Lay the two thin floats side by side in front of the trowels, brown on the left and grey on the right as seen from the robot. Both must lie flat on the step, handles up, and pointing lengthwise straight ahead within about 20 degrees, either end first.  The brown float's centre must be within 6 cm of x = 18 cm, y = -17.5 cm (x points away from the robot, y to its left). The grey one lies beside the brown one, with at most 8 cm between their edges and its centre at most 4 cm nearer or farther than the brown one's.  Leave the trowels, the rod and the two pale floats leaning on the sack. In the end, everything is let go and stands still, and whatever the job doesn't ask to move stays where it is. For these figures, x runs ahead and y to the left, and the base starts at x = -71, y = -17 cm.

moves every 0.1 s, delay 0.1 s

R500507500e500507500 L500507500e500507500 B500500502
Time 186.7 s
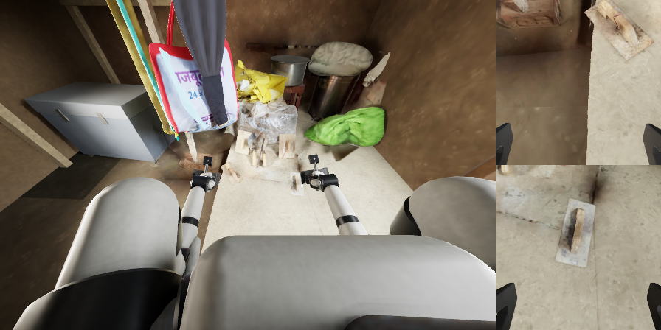C546 R588656385513566574597478503089e578605268 L445659382487568572598520500089e457606266

R500515498e500514499 L499512501e500514500
R500521498e500520499 L499518501e500519500
R500523499e500522500 L500520501e500521500
R500523499e500522500 L499521501e500522500
R500523499e500523500 L499521501e500522500
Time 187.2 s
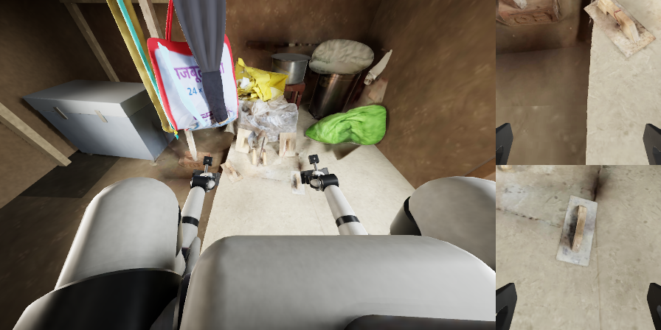C546 R588656385513566574597478503089e578604268 L445659382487568572598520500089e457605266

R500523499e500522499 L499521501e499522500
R500523499e500522500 L499521501e499522500
R500523499e500522499 L499520501e500522500
R500523499e500522499 L499520501e500522500
R500523499e500522499 L500520501e500522500
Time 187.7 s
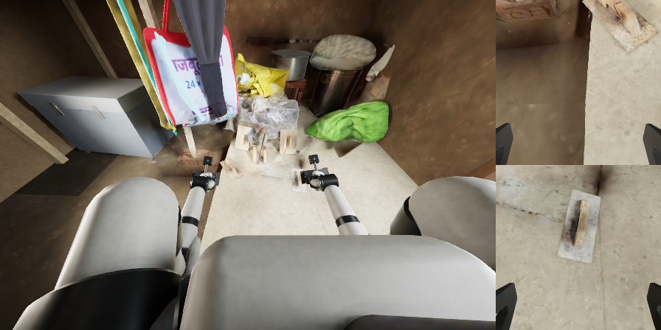C546 R588656385513566574597478503089e578604268 L445659382487568572598520500089e457605266

R500523499e500522499 L499521501e500522500
R500522499e500522500 L499521501e499522500
R500522500e500522500 L499520501e499522500
R500522500e500522500 L499520501e500522500
R500522500e500522500 L500520501e500521501
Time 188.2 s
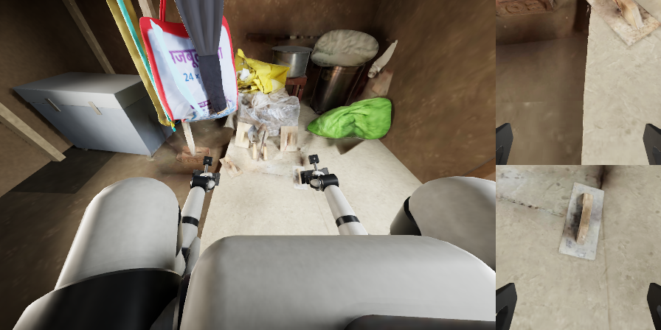C546 R588656385513566574597478503089e578604268 L445659382487568572598520500089e457605266

R500522500e500522500 L500521501e500521500
R500522500e500522500 L499520501e500522500
R500522500e500522500 L499520501e500522500
R500522499e500522500 L499521501e500522500
R500522500e500522500 L500521501e500521500
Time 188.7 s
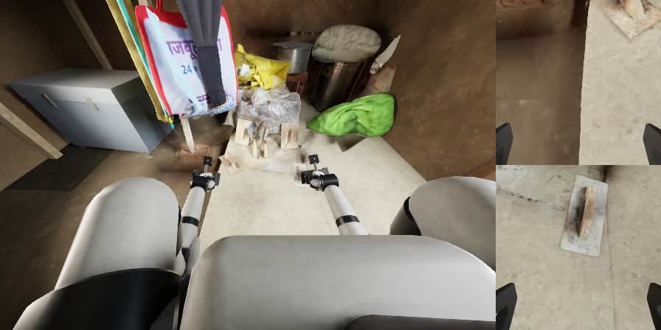C546 R588656385513566574597478503089e578604268 L445659382487568572598520500089e457605266

R500523500e500522500 L500520501e499521500
R500522500e500522500 L499521501e499522500
R500522500e500522500 L500520501e500522500
R500522500e500522500 L500520501e500522500
R500522499e500522500 L499520501e500521500
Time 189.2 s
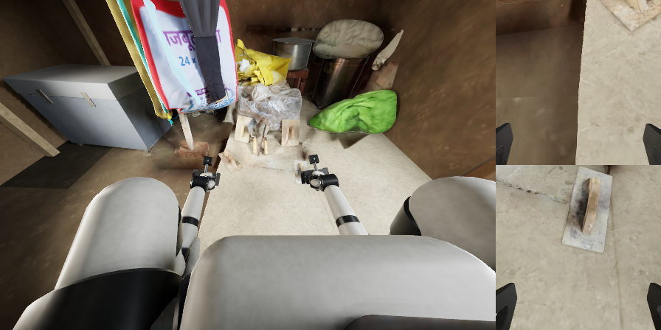C546 R588656385513566574597478503089e578604268 L445659382487568572598520500089e457605266

R500522499e500522500 L499521501e500522500
R500522500e500522500 L500520501e500522500
R500522500e500522500 L500521501e500522500
R500523500e500522500 L499521501e500522500
R500523500e500522500 L499520501e499521500
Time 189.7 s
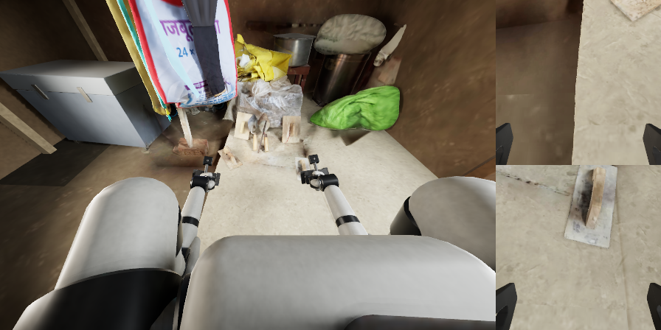C546 R588656385513566574597478503089e578604268 L445659382487568572598520500089e457605266

R500522500e500522500 L499520501e499521500
R500522499e500522500 L499520501e500521500
R500522500e500522500 L500520501e500522501
R500522500e500522500 L500520501e500522500
R500522500e500522500 L499521501e500522501
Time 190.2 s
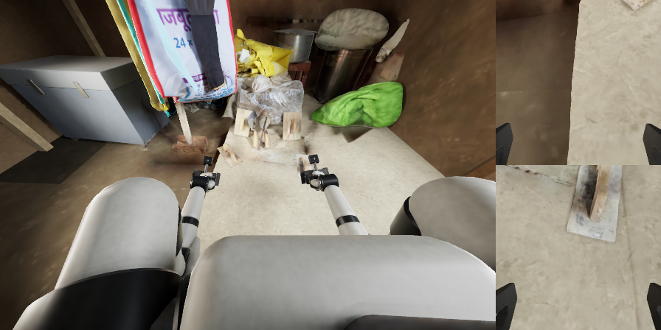C546 R588656385513566574597478503089e578604268 L445659382487568572598520500089e457605266

R500522500e500522500 L500521501e500522500
R500522500e500522500 L500520501e500522500
R500522500e500522500 L499520501e500522500
R500522499e500522500 L499521501e500522500
R500522499e500522500 L499521501e500522500
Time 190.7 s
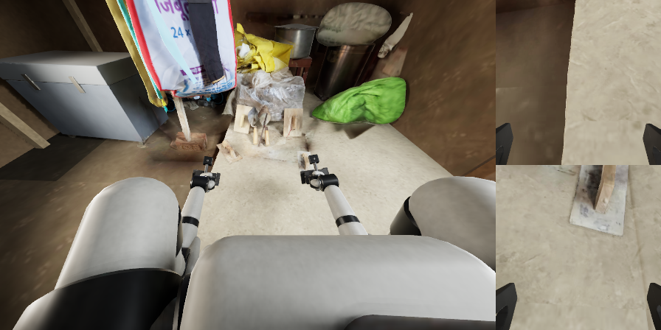C546 R588656385513566574597478503089e577603268 L445659382487568572598520500089e457604266

R500516500e500516500 L499514501e499516500
R500511500e500510500 L499509501e499510500
R500506500e500506500 L499505501e499506500
R499505500e500506500 L499503501e499505500
R499504500e500506500 L499502501e499506500
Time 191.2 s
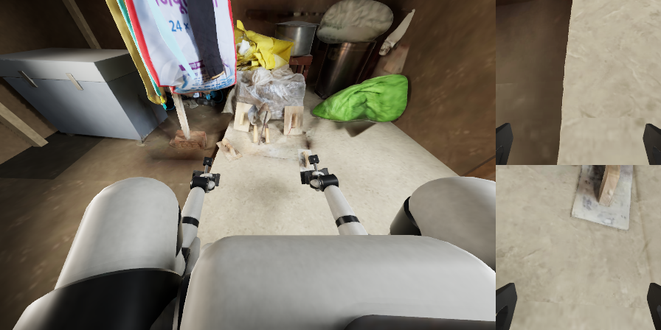C546 R588657385513566574597478503089e577604268 L445660381487568572598520500089e457604266

R500505500e500506500 L499502501e499506500
R500503500e500505500 L500501502e500505500
R500504500e500505500 L500501502e499505500
R500504500e500506500 L499502501e499506500
R500505500e501507500 L499502501e498507500
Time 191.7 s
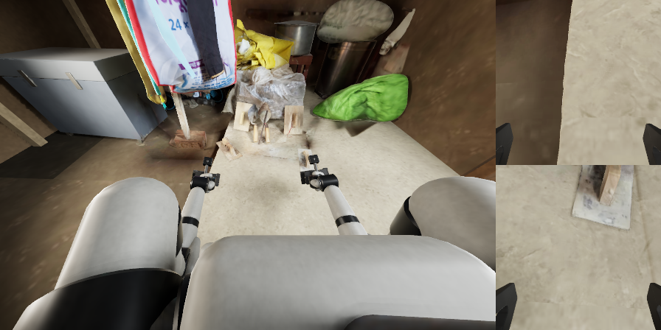C546 R588657385513566574597478503089e577604268 L445660381486568572598520500089e457604266

R500506500e501506500 L500503501e499506500
R499504500e500505500 L500502502e500505500
R500504500e500506500 L500502501e499505500
R500505500e501506500 L499502501e499506500
R500505500e501506500 L499503501e499506500
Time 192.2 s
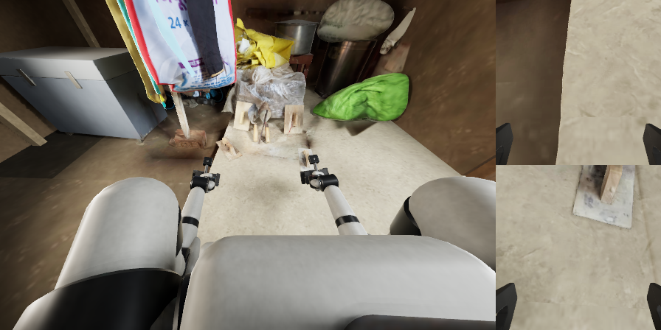C546 R588657385513566574597478503089e577604268 L445660381487568572598520500089e457604265

R500503500e500504500 Le500504500
Re500503500 Le499503500
Re501503500 Le499503500
Re501503500 Le499503500
Re501503500 Le499503500
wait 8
R499502500
hold
hold
R500502499
hold
hold
hold
hold
R499501496 L499501495 B505499500
R497501491 L497501490 B510497500
R496502487 L496502487 B514496500
R497502486 L494505485 B517495499
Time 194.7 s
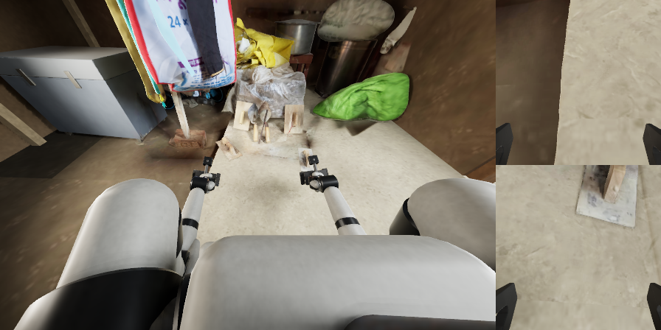C546 R587657382513566574598478503089e577605265 L444659379487567573598520499089e457606262

R498503487 L495504485 B518494499
R497503487 L495504485 B518494499
R496503486 L495504485 B518494500
R495503486 L494504485 B518494500
R495504486 L495504485 B518494499
